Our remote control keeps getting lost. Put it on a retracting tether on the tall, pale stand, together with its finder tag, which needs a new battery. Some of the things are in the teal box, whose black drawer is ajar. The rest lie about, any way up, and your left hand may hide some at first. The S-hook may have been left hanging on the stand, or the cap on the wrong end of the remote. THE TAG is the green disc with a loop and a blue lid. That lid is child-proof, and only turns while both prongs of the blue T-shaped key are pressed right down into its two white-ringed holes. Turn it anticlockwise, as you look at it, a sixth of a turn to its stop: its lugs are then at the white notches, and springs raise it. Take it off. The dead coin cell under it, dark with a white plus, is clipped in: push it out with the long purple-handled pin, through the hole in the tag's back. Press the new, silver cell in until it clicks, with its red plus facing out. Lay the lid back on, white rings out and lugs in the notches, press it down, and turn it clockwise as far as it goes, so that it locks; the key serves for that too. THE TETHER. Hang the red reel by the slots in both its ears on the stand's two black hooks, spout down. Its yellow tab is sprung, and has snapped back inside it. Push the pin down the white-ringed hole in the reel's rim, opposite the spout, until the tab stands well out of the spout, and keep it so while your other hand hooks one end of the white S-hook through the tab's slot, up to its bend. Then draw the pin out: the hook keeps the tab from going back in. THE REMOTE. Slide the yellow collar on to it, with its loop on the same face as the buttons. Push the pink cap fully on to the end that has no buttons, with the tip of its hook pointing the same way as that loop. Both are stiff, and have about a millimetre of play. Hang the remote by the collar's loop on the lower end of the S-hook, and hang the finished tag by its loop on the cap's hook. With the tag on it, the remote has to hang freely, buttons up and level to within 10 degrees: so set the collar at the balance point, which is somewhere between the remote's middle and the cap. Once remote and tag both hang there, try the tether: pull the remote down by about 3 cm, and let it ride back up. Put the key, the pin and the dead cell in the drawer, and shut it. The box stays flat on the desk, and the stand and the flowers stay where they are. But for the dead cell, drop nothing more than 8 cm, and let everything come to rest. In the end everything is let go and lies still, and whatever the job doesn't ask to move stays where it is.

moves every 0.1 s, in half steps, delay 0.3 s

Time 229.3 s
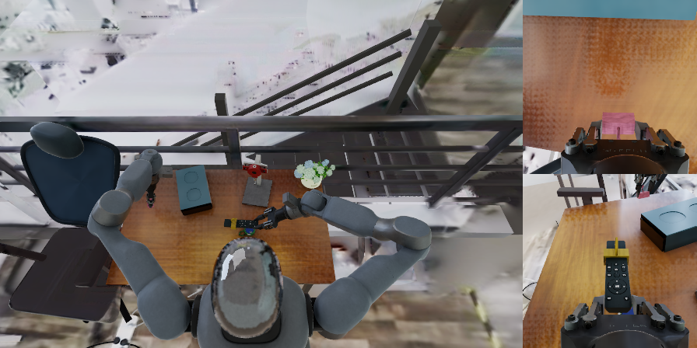C556 R484786378420560495505515599037e612708329 L360800413472595485527493404044e379689343

R496508522492500521490 L562486482500502478490e488480483
R501520526490500523490 L570482481501502474490e486478479
R504514520495502514490 L539488488499502486490
R505508513 L542490486500502484490
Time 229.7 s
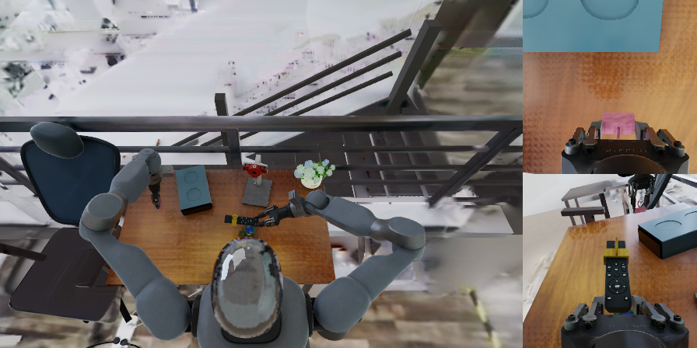C556 R484787381414550492503521598037e610712330 L369798410484598485525489404044e375686339

L562486482500502478490
L570480479501504474490
L546488486500504484490
L546488486500502484490
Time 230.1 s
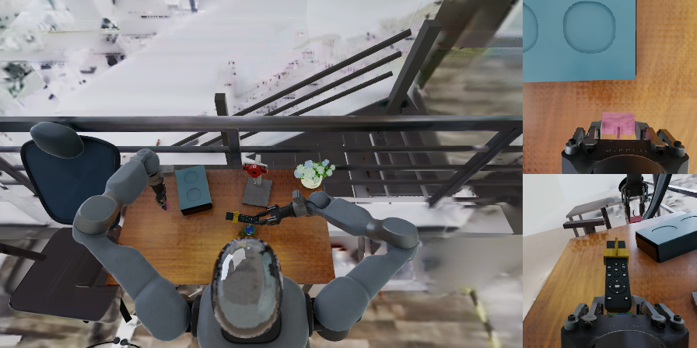C556 R485790384409541491501525597037e608717332 L382795406500599485522485404044e373684335

L562484482498502478490e491494487
L570482479499502474490e489496485
L539488488499502486490
L540490486499502486490
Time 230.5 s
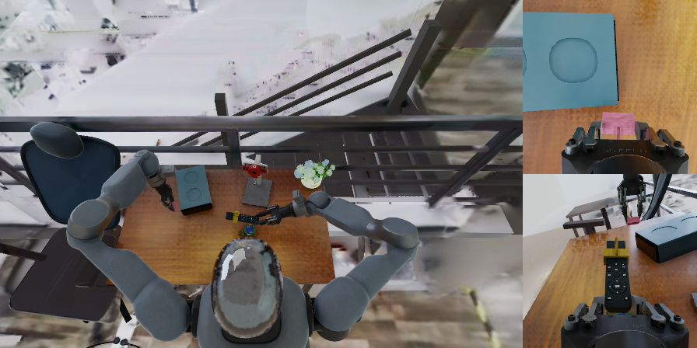C556 R485790384409541491501525597037e608717332 L391793404512598485519483403044e370684332

L562484482500502478490
L573482477501502474490
L544490486500502484490
L544490486500502484490
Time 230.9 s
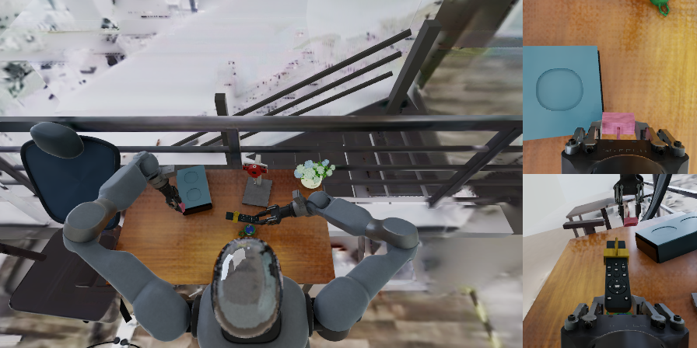C556 R485790384409541491501525597037e608717332 L402790401525595484515480403044e368683330

L560484482500502478490
L571482477501504474490
L544490486499502486490
L544490486499502486490
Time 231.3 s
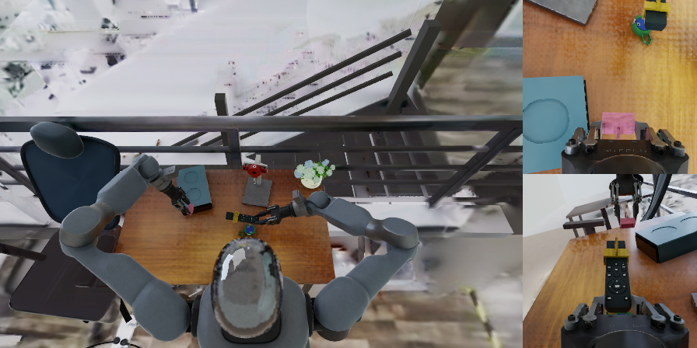C556 R485790384409540491501525597037e608717332 L415787397541590483510477403044e366685327

L560484484500502478490
L571484477499502474490
L542492484500502484490
L540492486501502486490
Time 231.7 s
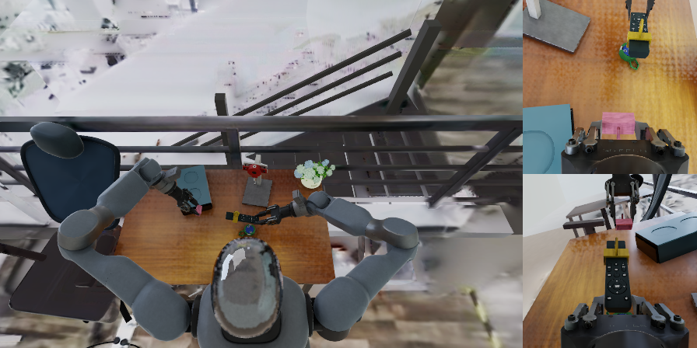C556 R485790384409540491501525597037e608717332 L426784394553583483506476403044e364687325

L547488489500500484490
L548490483500502484490
L537492488501502488490
L531492489499502490490
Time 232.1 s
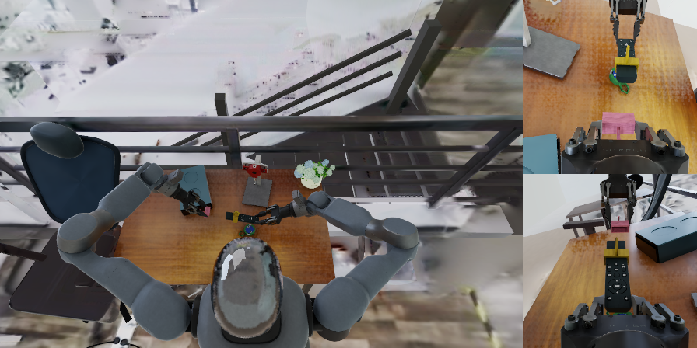C556 R485790384409540491501525597037e608717332 L436782391563575482502475403044e363690324

L521494494499500492490
L518500496
L518502498
L517500496
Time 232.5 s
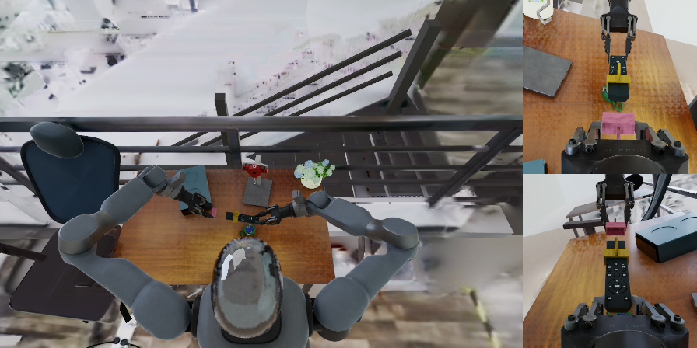C556 R485790384409540491501525597037e608717332 L443780388569570481499475403044e363691324

L514500497
L514502497
L516502498
L514502497
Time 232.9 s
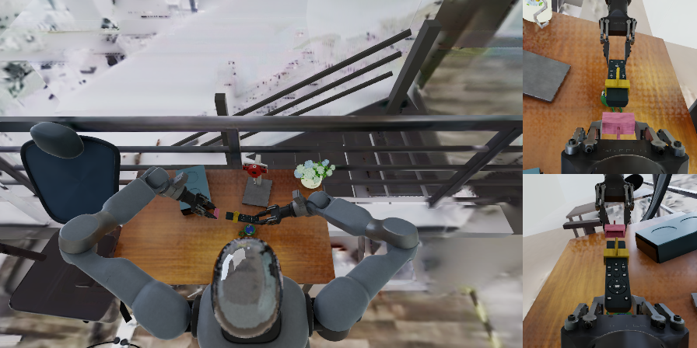C556 R485790384409540491501525597037e608717332 L446780388570569481499475403044e363692324

L510500499
L506500499
hold
hold
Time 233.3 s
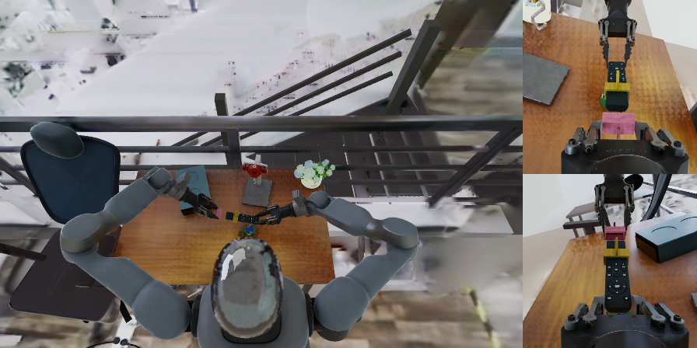C556 R485790384409540491501525597037e608717332 L448781388570569481499475403044e364692325

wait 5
L506502501
L510504501
L512506499
L510506501502502500490
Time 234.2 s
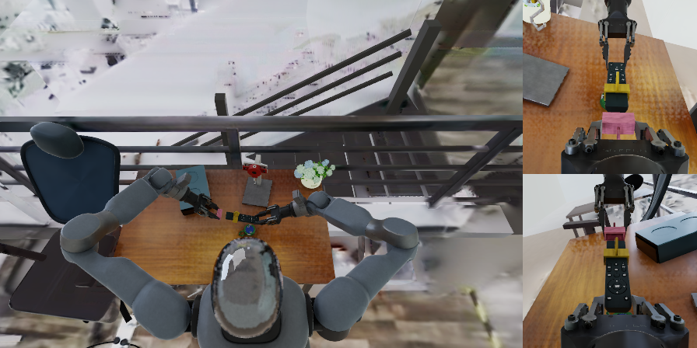C556 R485790384409540491501525597037e608717332 L448781388570569481499475403044e364692325

L506502501
L506502499
L510504499
L508502499
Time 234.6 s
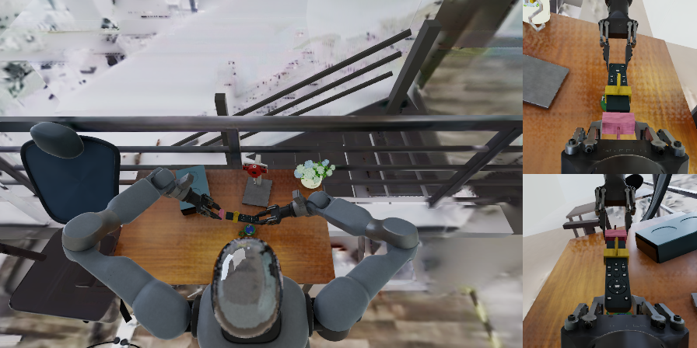C556 R485790384409540491501525597037e608717332 L451782388570569481498475403044e364692326

hold
hold
hold
hold
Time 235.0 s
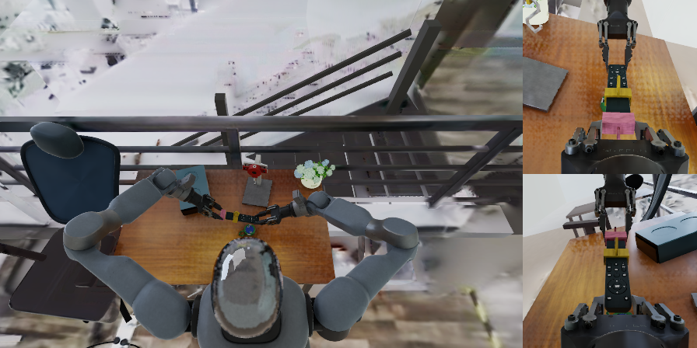C556 R485790384409540491501525597037e608717332 L452782388570569481498476403044e365692327

hold
L504502500
L510502499
L514504499
L516504498
L516504498
L514504497
L514504497
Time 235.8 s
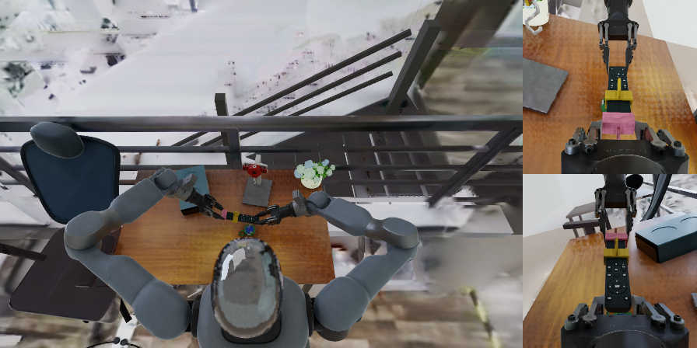C556 R485790385409540491501525597037e608717332 L454783388570569481498476403044e365692328

L515504495
R496498498 L517502496
L517502496
L512502497
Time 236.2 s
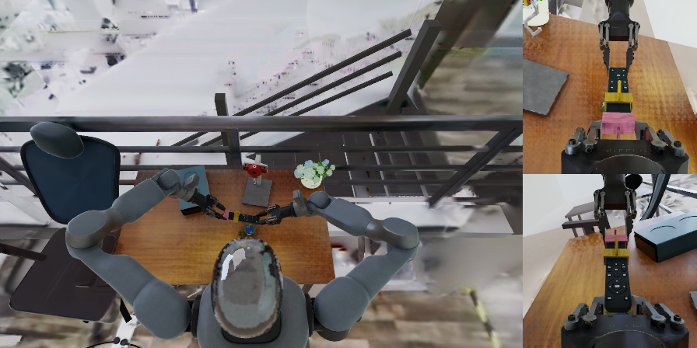C556 R485790385409541491502525597037e608717332 L456783388570569482499476403044e366692328

L508500497
L506498497
L506498497
L506498497
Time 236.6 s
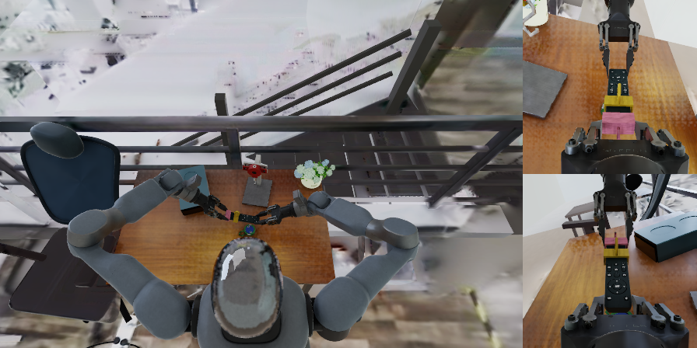C556 R485790385409541491502525597037e608717332 L458784388569570482499476403044e366693329

L506498497
L506498497
L506498499
L504498498
L504498496
L506498499
L506498499
L504498496
L504498496
L508500497
L510500497
L510500497
L510498497
L510498497
R496498500 L510498497
R496498500 L510498497
R496496498 L508498497
R496496498 L509498495
R496498498 L509498495
R496498498 L508498497
R496496498 L508498497
R496496498 L509496495
R496496498 L508496497
R496498498 L508498497
R496498498 L508498497498502498523
R496496498 L508496497498502498523
R496496500 L508496497500502498520
R506502505 L498500500502500500507
R508504505
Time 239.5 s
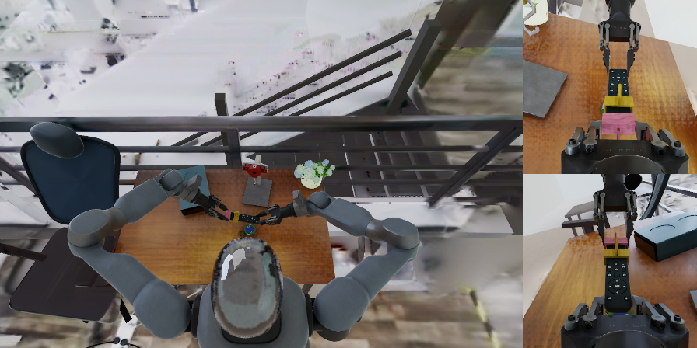C556 R485791385409541491502525597037e608717332 L458784388569570482499476403045e366693330

R508504505
R508504505 L498502502
R534482517501506488490 L471476509
R563460530502510478490 L446450515
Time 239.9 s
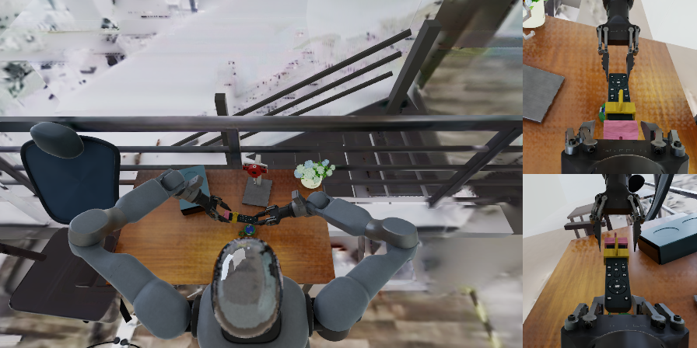C556 R484789384409540490501525597037e608716332 L460784387570569481498475403065e366693329

R567456551504510478490 L471484511508486499500
R555472556504508480490 L512530499512476499500
R542486544501506486490 L527540472506484499500
R541492552503508488490e502496500 L533542471508484497500e477530464
R544500561501508486490e495500506 L536552477512478497500e478538460
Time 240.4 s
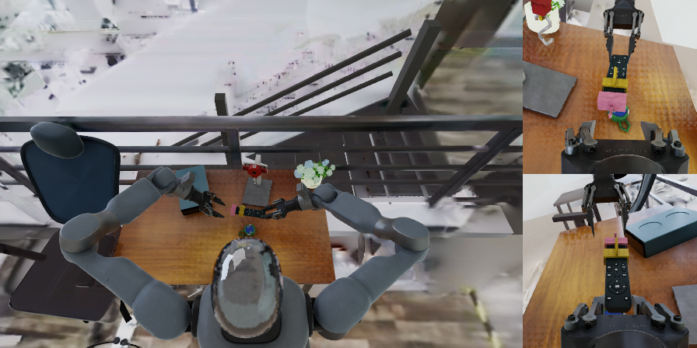C556 R493783390414551495509524597037e612710329 L454780390571569489504480402065e363692324

R539498558501506488490 L535550469508482497500
R535502558501506490490 L541546470508484497500
R531502557503506492490 L538546478510480497500
R531504553503506492490 L537546471508484497500
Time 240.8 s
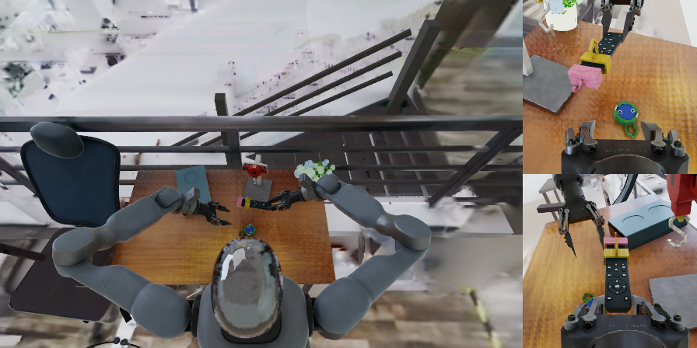C556 R500781399419558499514522597037e611708330 L460790387573569505519488403065e358697317

R523504532501504494490 L522528478502492498500
R516502522 L518522484502492498500
R512504517 L515522493506490499500
R514504519 L518526482504492498500
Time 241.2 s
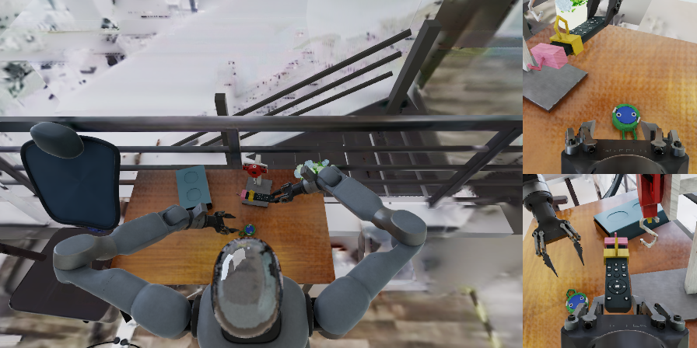C556 R503781408422562501517520597037e609707333 L467798383572567519530494405065e357702314

R514502517 L513520487502494498500
R513502513 L511516487502496498500
R511502511e500508500 L509514493502496500500e500518496
R511502511e500510500 L509514493502496500500e500516496
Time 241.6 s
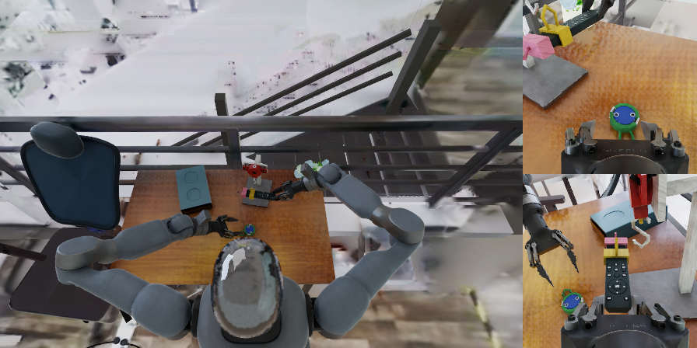C556 R504781410422562501517520596037e608707335 L470802382571565526537497407065e357704314

R511504511 L507512495
R513506509 L507512495502496500500
R513506509 L507512495
R511504507 L507508493500498498500
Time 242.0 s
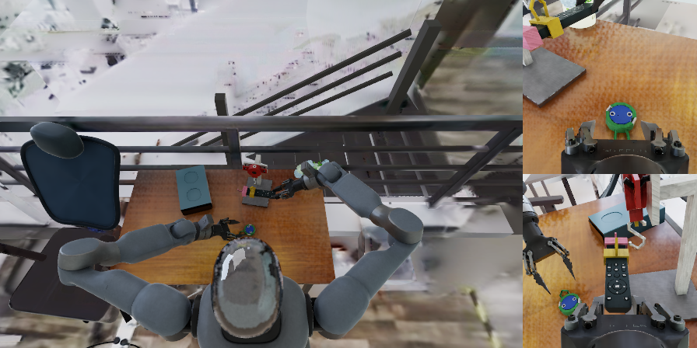C556 R504781412422562501517519597037e607708335 L472804381571564530540499408065e357706314

R510504505 L502504496
R510504505 L498504496
R510504503
R510504503
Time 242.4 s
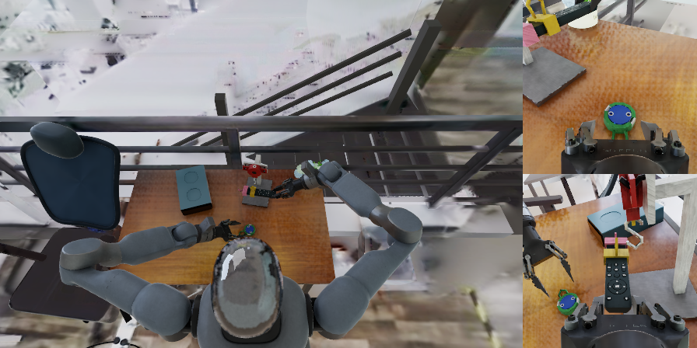C556 R505781413422563501517520596037e607708335 L473806380570564532541500409065e357707314

R510504505
R510504505
R510504503
R510504503
R510504505
R510504505
R510504503
R510504503
R512504505
R510504505 L514510505
R510504503 L523518508
R510504503 L523520508
R512504505 L515516510500500502500
R510504505 L513512509
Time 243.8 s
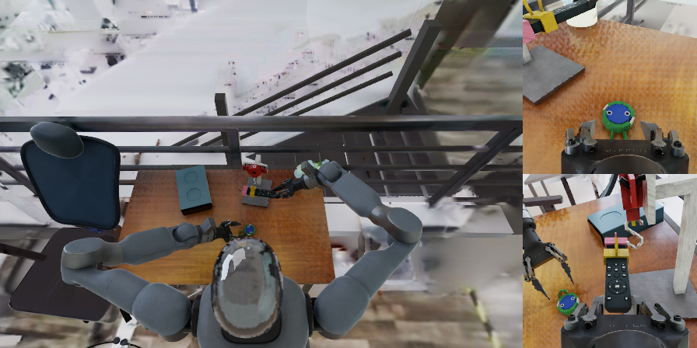C556 R504781413422563501517520596037e607708336 L474807380570564532542499409065e358708315

R510504505 L511508509
R510504503 L507508507
R510504503 L505506507
R510504505 L507506507
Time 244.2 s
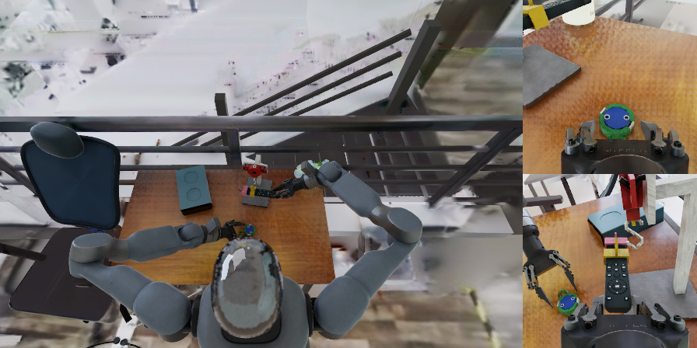C556 R504781413422563501517520596037e607708336 L478810381570564531541499409065e361710320

R510504505 L509506507
R512504505 L509506507
R510504503 L505504507
R510504503 L501502506
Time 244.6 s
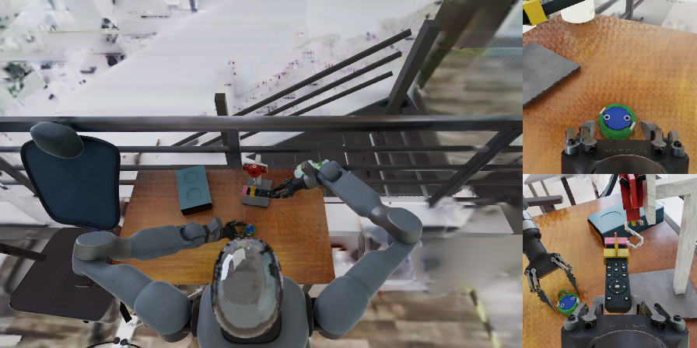C556 R504781413422563501517520596037e607708336 L480812382570564531541499409065e362711322

R510504505 L502498504
R510504505 L502498504
R512504505 L502498502
R510504503
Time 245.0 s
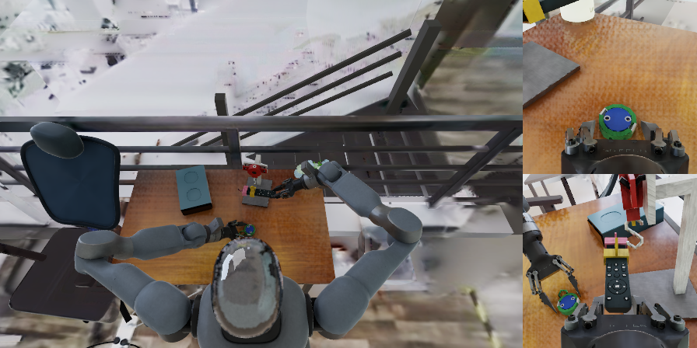C556 R504781413422563501517520596037e607708336 L480813382570564531541499409065e363712323

R510504503
R510504505
R510504505
R512504505
R510504503
R510504503
R510504505
R510504505
R512504505 L500500500502500500460
R510504503 L500500500502500500460
R510504503 L500500498500502500460
R510504505 L500500498500502500460
R510504505 L500500498500500500460
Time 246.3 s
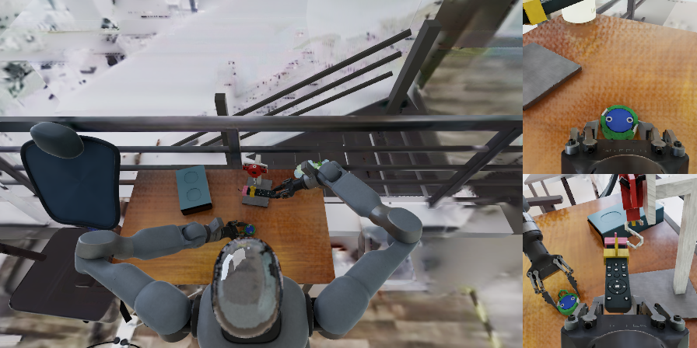C556 R504781413422563501517520596037e607708336 L480813383570564532542500409054e363712323

R512504505 L500500500500500500460
R510504503
R510504503
R510504505
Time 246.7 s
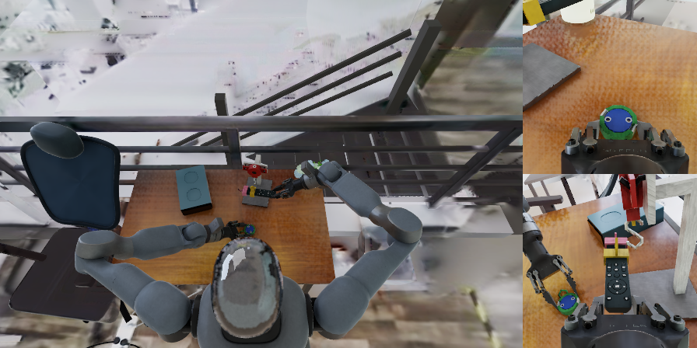C556 R504781413422563501517520596037e607708336 L480813383570564532541500409052e363712323

R510504505
R512504505
R510504503
R510504503
R510504505
R510504505
R512504505
R510504503
R510504503
R510504505
R511500511502502500490 L498470504504504502490
R512494517504502500490 L497440508508510503490
R513496515 L499448508508508503490
R511500509 L497474512514514505490
R510502505 L495488512521526510490
R512502505 L490490523525528510490
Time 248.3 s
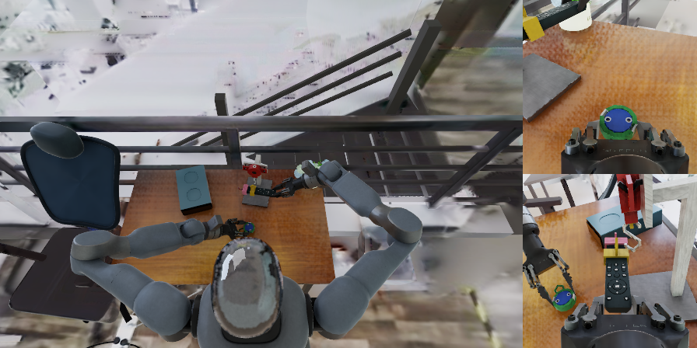C556 R505780414422562502517518597037e607708336 L480806384570564531537504407052e362709322

R512502505 L488494525523528512490e502500504
R510502505 L486498523523526512490e502502504
R510502505 L489496527525526510490
R512502505 L490498523523528510490
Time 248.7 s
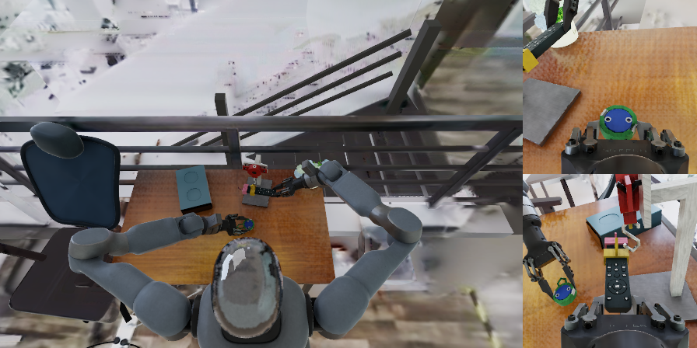C556 R505780414422562502517518597037e607708336 L479803386571565527519520404052e362706322

R512502505 L488496525523528510490
R510502505 L486498525525526512490
R510502505 L488498525525526510490
R512502505 L492496523523528510490
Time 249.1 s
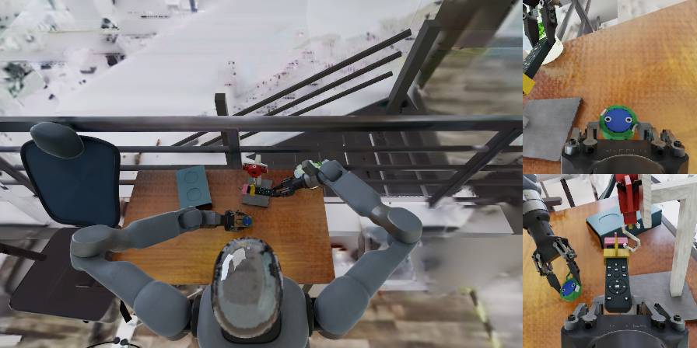C556 R505780414422562502517518597037e607708336 L478802390572566523496537407052e363706324

R510502505 L488498525523528510490
R506500505 L488496525525528508490e503506506
R504500502 L486498523525528508490e504510504
R504500502 L490496523523528508490
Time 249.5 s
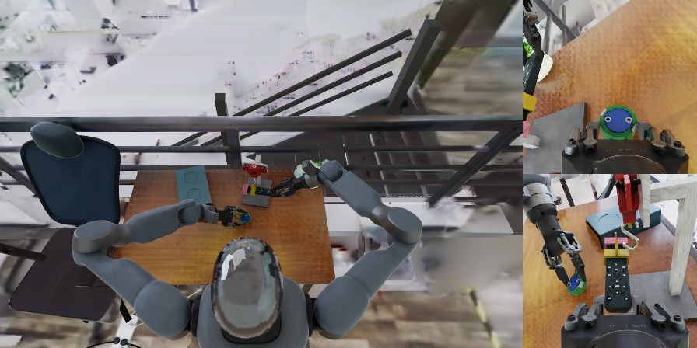C556 R505780414422562502518518597037e607708336 L476802393571567520477550416052e364704327

R504500502 L490496525523528508490
R504500502 L489494527523528506490
R504500502 L487494527523528506490
R504500500 L490496525525528506490
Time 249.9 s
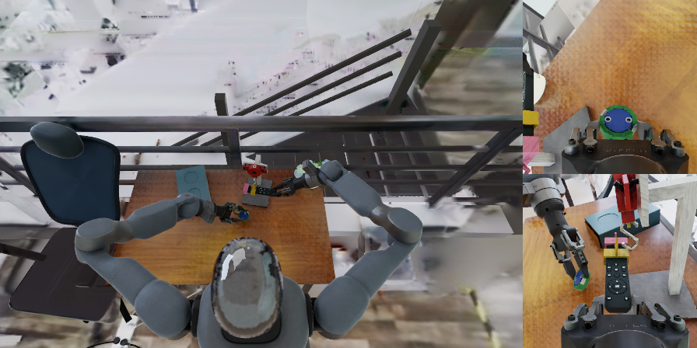C556 R506780415422562503518518597037e607708336 L474801397571569517456561434052e365704328

L489494527525528506490
L490494525523530506490
L491492527523528506490e509510509
L491494527524528504490e507512509
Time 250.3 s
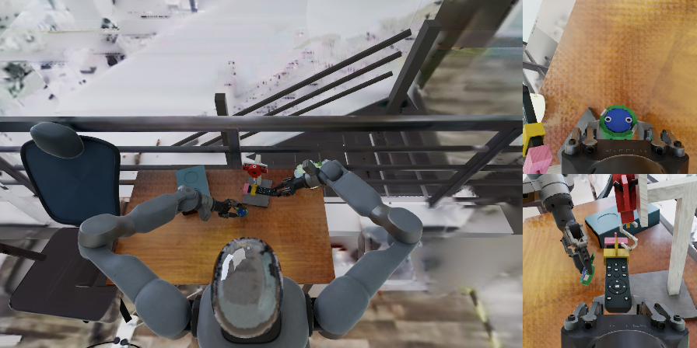C556 R506780415422562503518518597037e607708336 L472800401570570513439569460052e368703331

L492494523524530502490
L490496523524528504490
L492494525524528504490
L494494523524530502490
